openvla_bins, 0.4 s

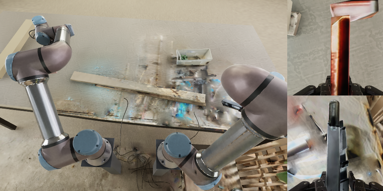R 638 79 1025, -2 53 85, -40 77 -49, 47. L -664 -309 1240, -2 53 85, -100 -4 1, 32. Camera 976, 2 -53 -85

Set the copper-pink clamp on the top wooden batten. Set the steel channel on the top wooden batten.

128 128 128 128 128 128 17 222 143 113 127 171 198 0
